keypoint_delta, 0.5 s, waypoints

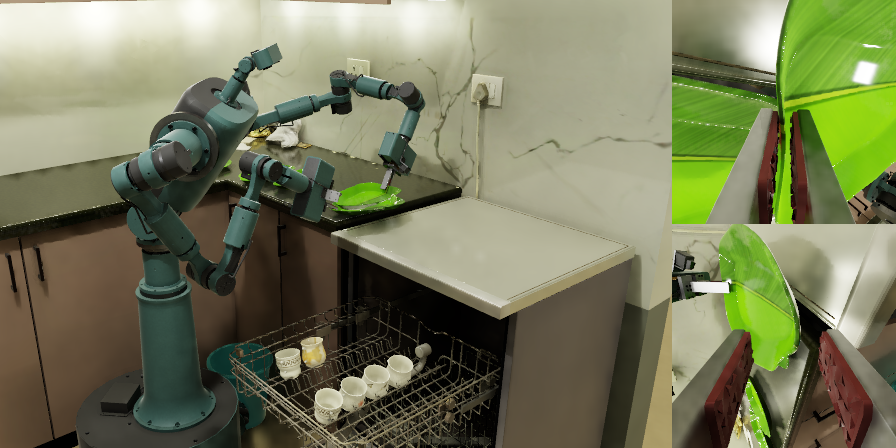R -3 557 1713, 51 49 71, -28 87 -40, 29. L 148 583 1925, -36 80 -48, -46 -60 -66, 4. Camera 671, 0 34 94, 100 0 0

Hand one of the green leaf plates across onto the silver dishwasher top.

R518526528497507498500497502 L502498503503503503498497497
